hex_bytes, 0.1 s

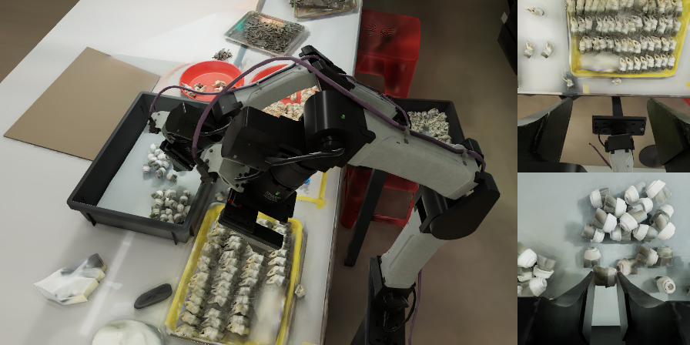R -224 839 725, -71 68 21, 25 -4 97, 24. L -1 587 375, -46 88 9, 20 1 98, 87. Camera 908, -1 77 64, 100 1 0

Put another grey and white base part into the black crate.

7E880480E7F47F47F5DB4800800800800800800000
